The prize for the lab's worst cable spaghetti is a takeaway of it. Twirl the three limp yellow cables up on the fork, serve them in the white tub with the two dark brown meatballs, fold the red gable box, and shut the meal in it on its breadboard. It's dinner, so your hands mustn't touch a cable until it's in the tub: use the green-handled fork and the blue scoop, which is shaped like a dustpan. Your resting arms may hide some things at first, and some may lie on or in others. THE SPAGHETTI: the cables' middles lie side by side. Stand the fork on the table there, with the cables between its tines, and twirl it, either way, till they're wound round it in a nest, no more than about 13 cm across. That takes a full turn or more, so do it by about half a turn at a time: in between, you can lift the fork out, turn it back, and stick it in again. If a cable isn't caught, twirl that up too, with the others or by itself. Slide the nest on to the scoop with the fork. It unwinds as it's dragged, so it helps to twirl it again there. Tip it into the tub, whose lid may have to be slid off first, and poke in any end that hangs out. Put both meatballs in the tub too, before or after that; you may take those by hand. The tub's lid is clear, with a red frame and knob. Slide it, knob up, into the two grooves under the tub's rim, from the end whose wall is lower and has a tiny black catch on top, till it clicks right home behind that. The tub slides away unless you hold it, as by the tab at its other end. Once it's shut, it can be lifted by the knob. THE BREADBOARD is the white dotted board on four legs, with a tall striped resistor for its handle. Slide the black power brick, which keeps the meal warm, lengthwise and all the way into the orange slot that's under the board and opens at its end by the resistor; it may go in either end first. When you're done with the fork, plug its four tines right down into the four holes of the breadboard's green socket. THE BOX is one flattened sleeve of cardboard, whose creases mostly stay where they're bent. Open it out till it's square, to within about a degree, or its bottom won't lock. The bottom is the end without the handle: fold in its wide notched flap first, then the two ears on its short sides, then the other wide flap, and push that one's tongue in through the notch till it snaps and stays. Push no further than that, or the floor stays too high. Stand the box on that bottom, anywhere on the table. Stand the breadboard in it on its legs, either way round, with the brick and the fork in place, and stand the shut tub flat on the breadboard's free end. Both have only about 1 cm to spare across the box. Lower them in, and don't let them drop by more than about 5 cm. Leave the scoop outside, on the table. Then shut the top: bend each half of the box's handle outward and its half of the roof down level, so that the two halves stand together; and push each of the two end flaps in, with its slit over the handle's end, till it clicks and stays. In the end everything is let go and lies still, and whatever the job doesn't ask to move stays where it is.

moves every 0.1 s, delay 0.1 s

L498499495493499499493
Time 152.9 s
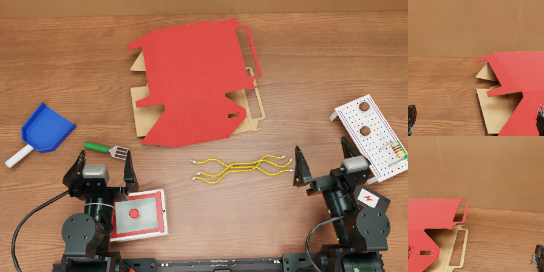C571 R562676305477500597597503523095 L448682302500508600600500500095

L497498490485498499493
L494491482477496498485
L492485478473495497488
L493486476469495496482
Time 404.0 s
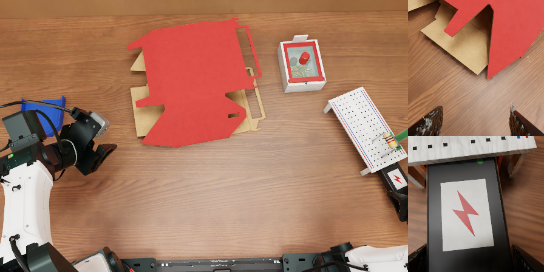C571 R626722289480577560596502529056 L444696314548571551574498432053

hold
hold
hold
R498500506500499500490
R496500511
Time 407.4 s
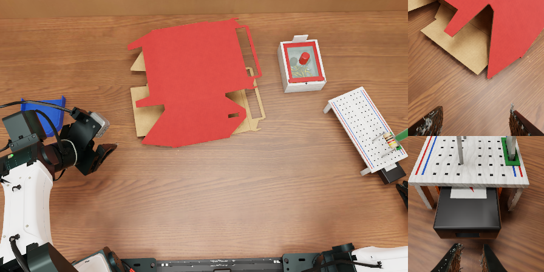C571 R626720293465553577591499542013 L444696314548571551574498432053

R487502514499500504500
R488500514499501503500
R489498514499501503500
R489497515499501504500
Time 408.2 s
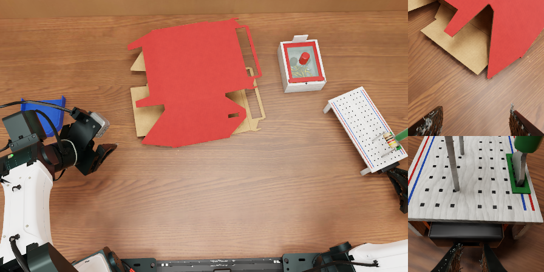C571 R621721302464554576590499543013 L444696314548571551574498432053

R489500512499501504500
R489501512499501504500
R489501512499501504500
R489501511499501504500
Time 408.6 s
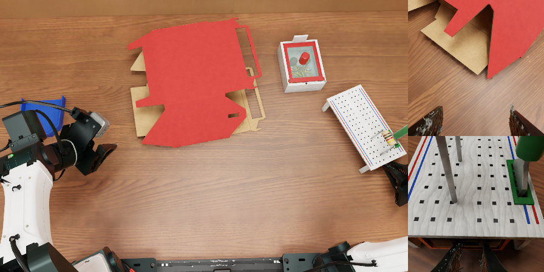C571 R620722306465554577590499543013 L444696314548571551574498432053

R489501510498501504500
R491500507499501503500
R493500503
R502496493498501500500
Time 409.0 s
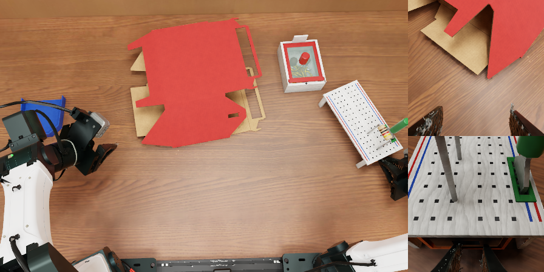C571 R618722309464553577591501542013 L444696314548571551574498432053

R509491486497501498500
R515488480497500496500
R522486478498500491500
R520489479498498490500
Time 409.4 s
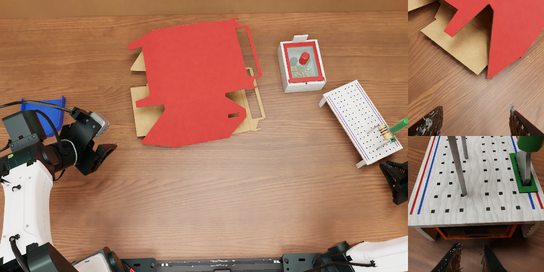C571 R618720305462554575591507540013 L444696314548571551574498432053

R517492481498498490500
R514496488499498491500
R510498493499498492500
R503499496499498496500
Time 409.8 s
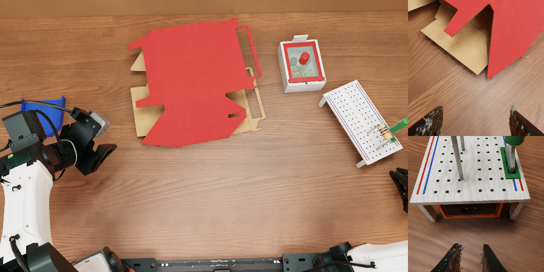C571 R622717300465556575591503541013 L444696314548571551574498432053

R499499497499499498500
R500499498
R500499498
R500500498
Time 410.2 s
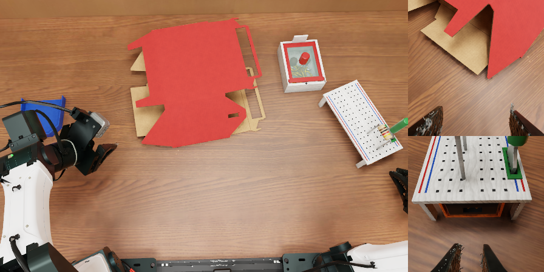C571 R622717300464556575591502542013 L444696314548571551574498432053

R500500497
R500500497
R500500497
R500500498
R500500498
R500501498
R500502497
R500502497
R499502498
R500502498
R499491494 L512505496502493500500
R500480491499500498500 L523510492503486499500
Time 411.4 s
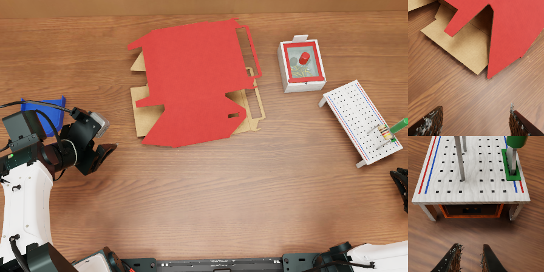C571 R621717300464556574591503542013 L444696314548570553574500433053

R491465489498500500500 L541517484504474496500
R484455489497501501500 L548522483504463493500
R463466497494503509508 L548527481502453489500
R446481503491505516508 L538531484501444487500
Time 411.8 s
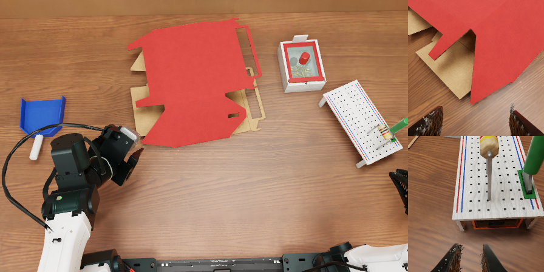C571 R614703297463556574591507541016 L466699310538558572583511446053

R429494506487507527517 L530530492503439488500
R428496507485509531514 L525524500507435490500
R433494511485512532507 L525525505510439494500
R434493514484513534500 L529517511516445495500
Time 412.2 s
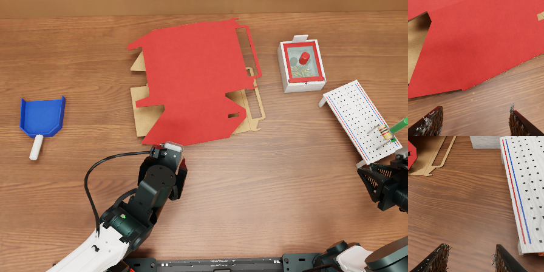C571 R593701299453556569588527538033 L484710305516561577597506475053

R435498520481515537500 L530503522521457493500
R437503524478517539500 L529499526520469491500
R441511530473519543500 L527504523515480493500
R443519535469519544500 L528509519510488496500
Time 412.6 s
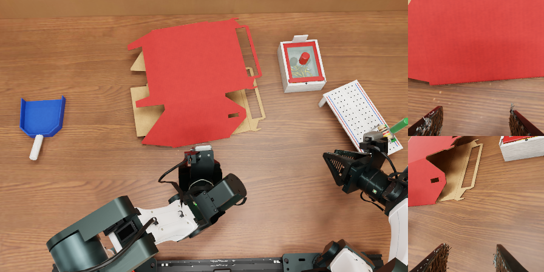C571 R573699308445548568582548533033 L497719311488554583599505511053

R448524543467519544500 L521507514508493498500
R452528547466520543500 L517504511506495499500
R457528551466520540500 L509500506505496500500
R463527553468519537500 L504498503505497501500
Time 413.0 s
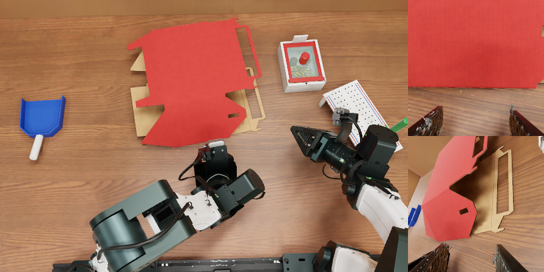C571 R554701324434536566561576520033 L505722315485551585599501517053

R469523555472518532500 L498497501504497502500
R472518557477517529500 L496497500503497502500
R477516548481515524500 L496497500503498502500
R481516541483513520500 L497497501503498502500
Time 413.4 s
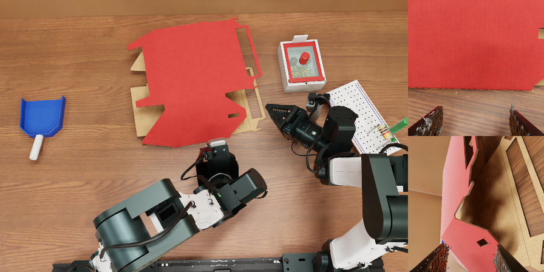C571 R541707339430529565535594496033 L505722316484550585598500518053

R488512532487511515500 L497497501503498502500
R491510527490510511500 L497496501504498502500
R497508518494508507500 L497496501504498502500
R500506513496506503500 L497496501503498502500
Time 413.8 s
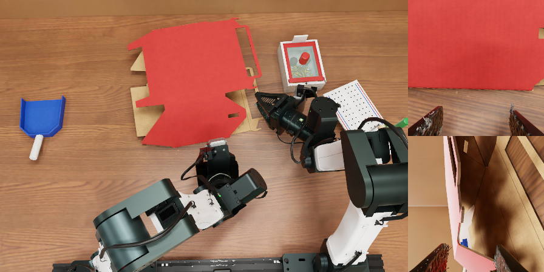C571 R535710347430527566520596482033 L505722316484550585598500518053

R503501509499504501500 L496497501503498502500
R503497507501503500500 L497497501503498502500
R503498506 L497497500503498502500
R504498506501503500500 L497497500503498502500
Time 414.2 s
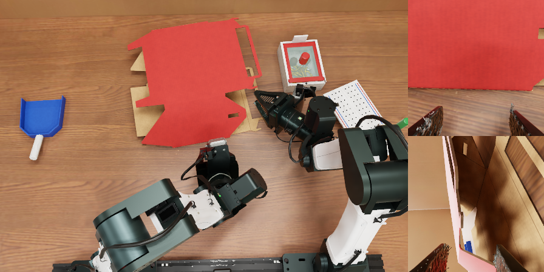C571 R535710348430526567517597480033 L506722316484550585598500518053

R504498507501503500500 L497497501503498502500
R504498506501503500500 L497497501503498502500
R503498506501503500500 L497497501503498502500
R503498506501503499500 L496497501503498502500
R504498506501503499500 L496497500503498502500
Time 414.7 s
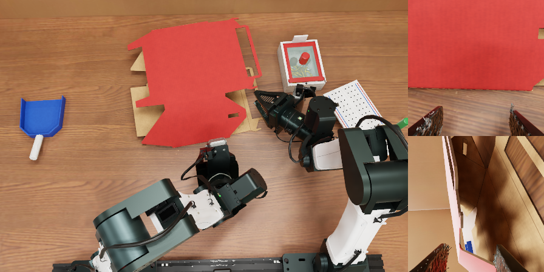C571 R535710348430526567517596480033 L505722316484550585598500518053

R504498507501503499500 L497497500503498502500
R504498507501503499500 L497497500503498502500
R503498507501503499500 L497498500503498501500
R504498507501503499500 L498498500502499501500
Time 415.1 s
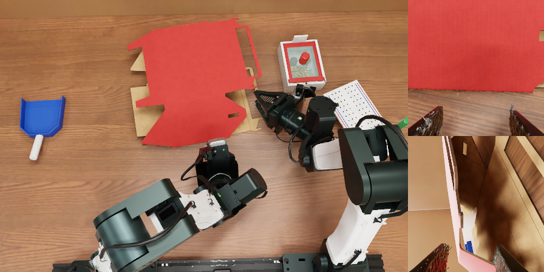C571 R535710348430526567517596480033 L505722316484549585598500519053

R504498507501503499500 L498498500
R503498507501503499500 L498498500
R504498507501503499500 L498498500
R504498507501503499500 L498498500
R504498507501503499500 L498498500
R504498507501503499500 L498499500
R504498507501503499500
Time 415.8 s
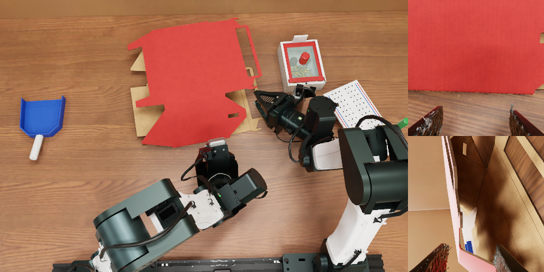C571 R535710348430526566517596479033 L505721316483548586598500519053

R503497506502503499500
R502498505
R502499503 L499501499
R501498503 L499501498
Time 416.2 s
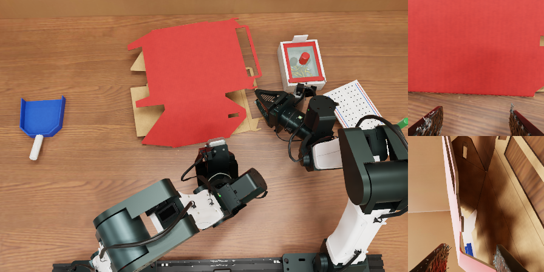C571 R535710349431526567517596480033 L505721316483548586598500520053

R501498503 L499501498
R501498502 L500501499
R501498502 L500502499
R501498502 L500502498
R501498502 L500502498
R501498502 L500502499
R501498502 L499502499
R500498502 L499502499
R500498502 L499502499
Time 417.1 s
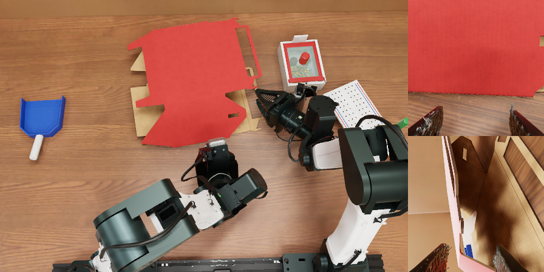C571 R535710349432526568517596480033 L505721316483548586598500520053

L499502499
L499502499
L499502499
L499502499
L499502499
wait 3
R494502506501500502500 L500506506
R488504513503499504500 L499511512499500501500
R482509518502499506500 L497515516498500503500
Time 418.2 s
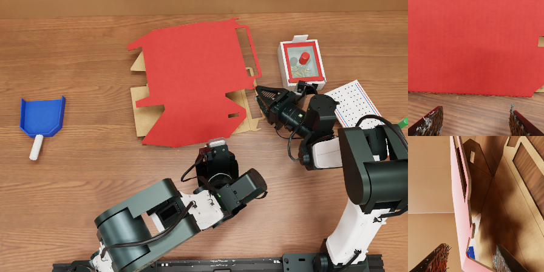C571 R535707352432522570516598485033 L505722317483547587598499519053

R479515516499499507500 L497514519498500502500
R480513515499499507500 L500509520
R482511515500499507500 L502506520
R484512513500500507500 L503503519
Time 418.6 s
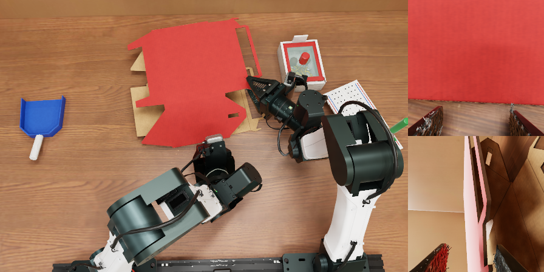C571 R528707359429511570509599494033 L503727321481547586598502521053

R485513511500500507500 L504502517
R486514509499500507500 L504501513
R488514508499500507500 L505500510
R492514504497500505500 L506497507
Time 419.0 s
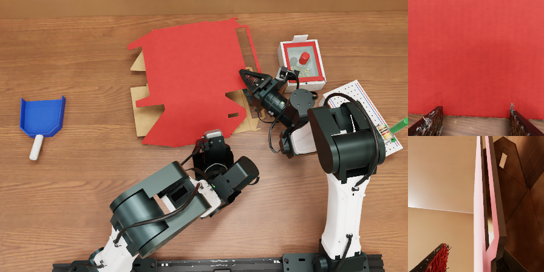C571 R524707363429502570503600500033 L502728324481547586598503520053

R495514501495500503500 L506495506500501498500
R498510499495500501500 L506495506
R498507498497500501500 L505496506
R498507498497500500500 L505496506
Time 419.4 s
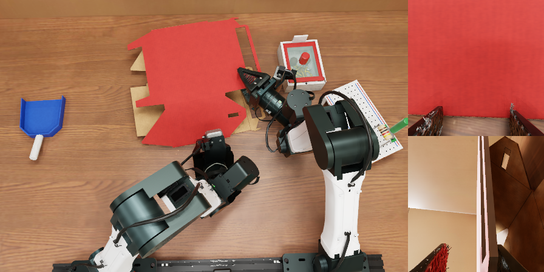C571 R523707364429500570500600500033 L503728324481547586598503520053

R498508497497500500500 L505496506
R498508497497499500500 L505496506
R498508497497499500500 L505496506
R498508497497499500500 L505496505
R498508497497499500500 L503496504
R498508497497499500500 L502497503
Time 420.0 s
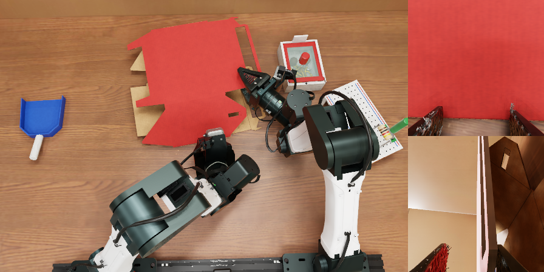C571 R523707365429500570500600500033 L504727325482548586598502519053

R498508497497499500500 L501497502
R498508497497499500500 L501497502
R498507497497499500500 L501497502
R498507497 L501497502
R498507498 L501497502
R499507498 L500498502
R499507498 L500498501
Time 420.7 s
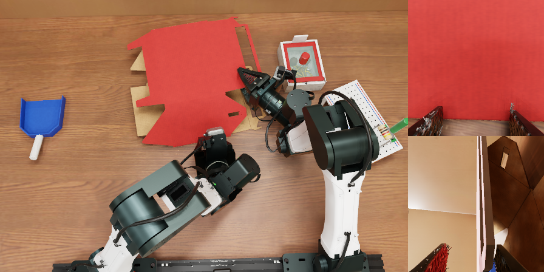C571 R523707365429500570500600500033 L504727325483548586598501519053

R499506498
R499506498
R499506498
R499506498
R499506498
R499506498
R499505498
R500504498
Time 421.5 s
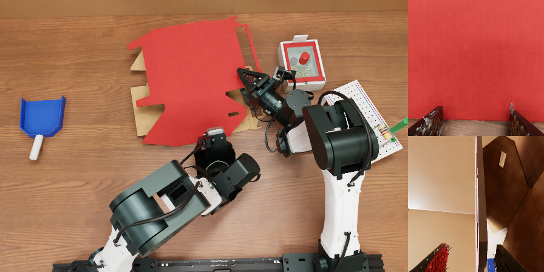C571 R523708364429501570500600499033 L504727325483548586598501519053

R500503499
R500503499
R500503499
R500503499
R500503499
R500503499
R500502499
hold
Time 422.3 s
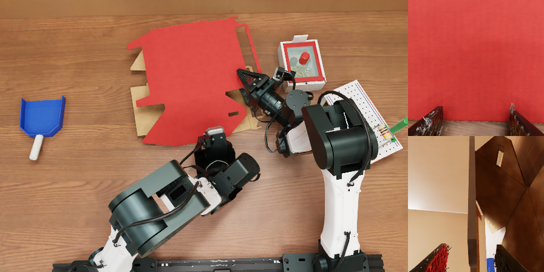C571 R523709364429502570500600498033 L504727325483548586598501519053

hold
hold
R500501499500500500467
R500501499500500500467
R500501499500500500490
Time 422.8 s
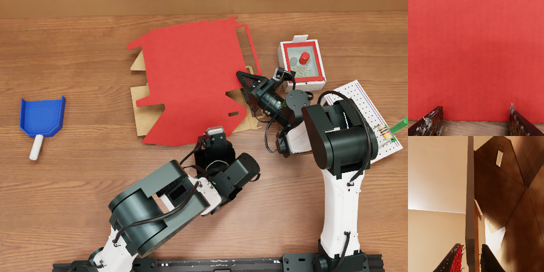C571 R523709364429502570501600498007 L504727325483548586598501519053

hold
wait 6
R500498494500500494499
R501495489501500488499
R501490487503500483499 L500501499
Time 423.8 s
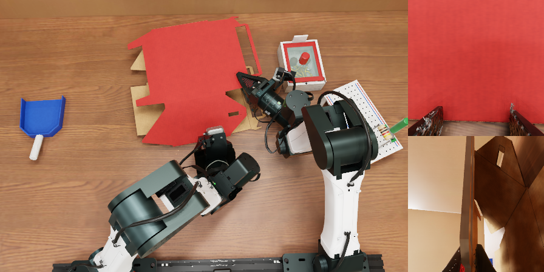C571 R523708364429503571503600500002 L504727325483548586598501519053

R500489487503499480499 L500501498
R499491488504499479499 L500501498
R499491487504499479499 L500501497
R499492487504499478499 L500501497
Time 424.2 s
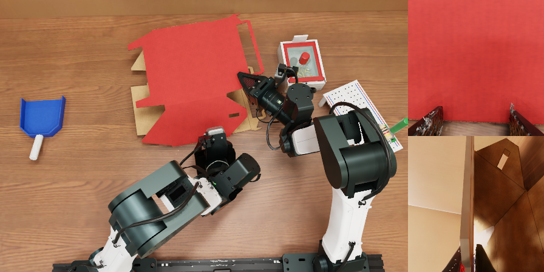C571 R523704361431514571523597503002 L504727325483547586598501519053

R498492486504499478499 L499501497
R498492486505499478499 L499501496
R498491487505498478499 L499500496
R497488488506498478499 L499500496
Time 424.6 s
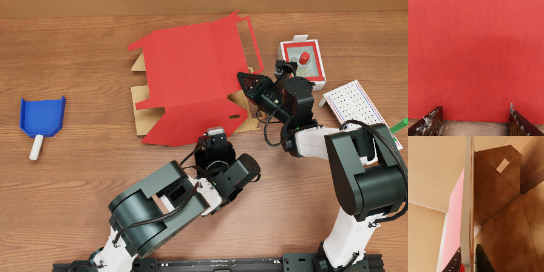C571 R523699358436527572546588508002 L504727325483548586598501519053

R497485489507498478499 L498500496
R496484489507498478499 L497500496
R496483490507498477499 L497499496501499500500
R495483488507498477499 L496499496
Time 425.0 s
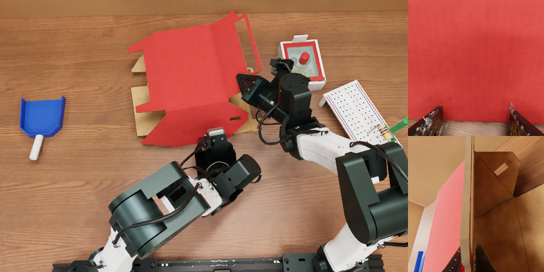C571 R522696355442536573562577511003 L504727325483548586598501519053

R496483488508498477499 L496499496
R496484487508498477499 L497499496
R497484486508498477499 L497498496
R497485485508498476499 L496498496
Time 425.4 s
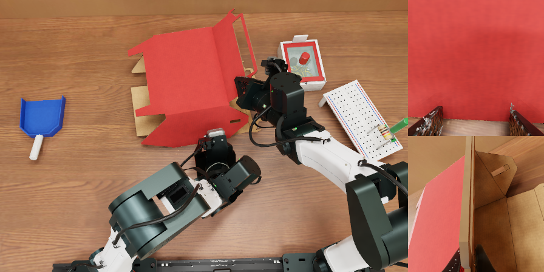C571 R521692351452545575579560515002 L504727324483547586598502519053

R496485484508498476499 L496498496
R497486483508498475499 L496499496
R497487483507498476499 L496499497
R498490483507497477499 L496499497
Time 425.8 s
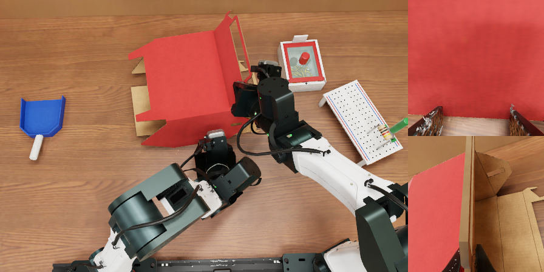C571 R520690346461550577589543517002 L504727323483547586598502519053

R498492484506497479499 L496499497
R500496482505497480499 L497498497
R501499481503497480499 L497498497
R502502481502497481499 L498500500
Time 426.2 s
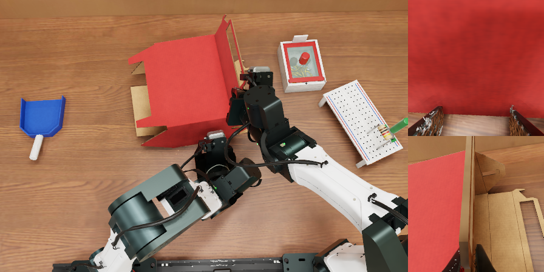C571 R519688341470553579595526518002 L504727323483547586598502518053

R503504481502497482499 L500501503
R504505486501497486499 L500501503
R505505490500497490499 L500501503
R502505499500497490499 L500501503
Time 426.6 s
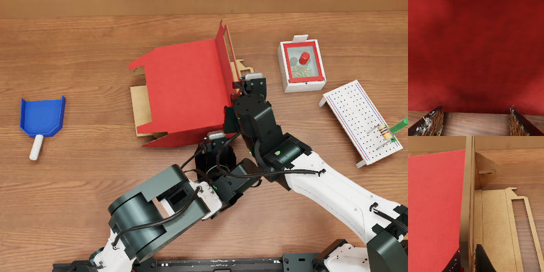C571 R518687338476554581597515519002 L504727323483547586598502518053

R498504506500497489499 L500501503
R498504506500497489499 L500501503
R499504504500497491499 L500501503
R500504501500497493499 L499501501
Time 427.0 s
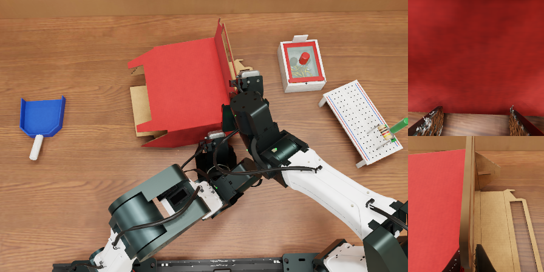C571 R518687339477554581597511520002 L505726323483547587598501519053

R501503500499497495499
R501504500499498494499
R501504500499498494499
R501503500499498495499
R501503500499498495499
R501503500499497495499
R500503500499498495499
R501503500499498495499
R501503500500498495499
R501503500500498495499
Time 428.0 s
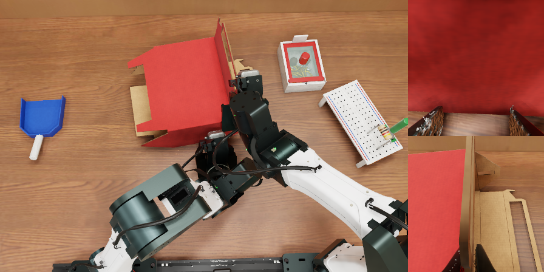C571 R518687339478554581597511520002 L505727323483547587598501519053

R501504499499498494499
R501504499499497495499
R501504499499498495499
R501504499499498495499
R501504499499498494499 L495494490
R501504499499498495499 L490487480
R501503500499498495499 L481477465499502500500
R501504499499497495499 L479466456499505498500
R501503499499497495499 L468468457497519497468
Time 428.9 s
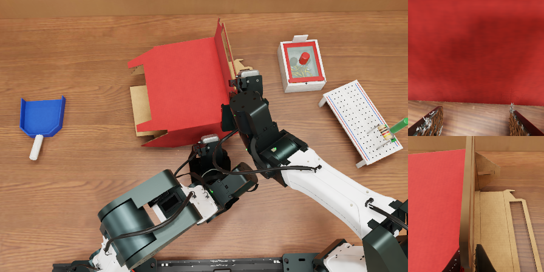C571 R518687339478554581597511520002 L499723317480548585598504520053

R501504499499498495499 L454476463495531497468
R502504500499498494499 L443488465491543504464
R501504500499498494499 L446497465489553509478
R501503500499498495499 L457493475493560509500
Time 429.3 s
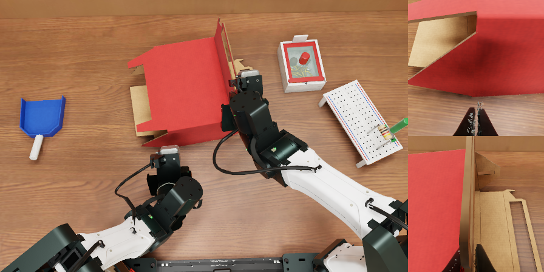C571 R518687339478554581597511520002 L476712308498550586600496504002

R501503500499498495499 L469485484499567505500
R501503500499497495499 L470487494503571501500
R501503500499497495499 L461485501507574495500
R510504495499495494499 L467471519518575487500
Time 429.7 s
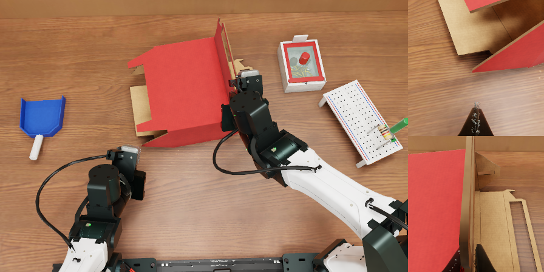C571 R518687339478554581597511520002 L454716305522569569595499470000

R519506491499492493499 L471463533530575478500
R525506486499489493499 L485459543539569473500
R529506486500489492499 L493461552545560471500
R528506486500488492499 L496465551545547473500
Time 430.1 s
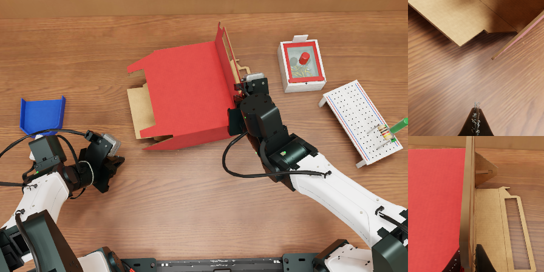C571 R521688337473555579596511526002 L449716308560566544572480433000

R528505487501488492499 L500471546543535478500
R529505489501490491499 L503476534539522486500
R527505491501491490499 L506479521532511493500
R521504494502494491499 L508480508521505496500
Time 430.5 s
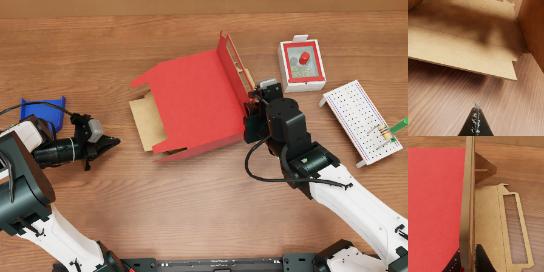C571 R527688332463555575592511537002 L446713320585541533540491409000

R516503497502497491499 L509484501512502496500
R512502501502499492499 L509487500507501495500
R510500504502501493499 L509487500505500494500
R511500504502502493499 L509487500505500494500
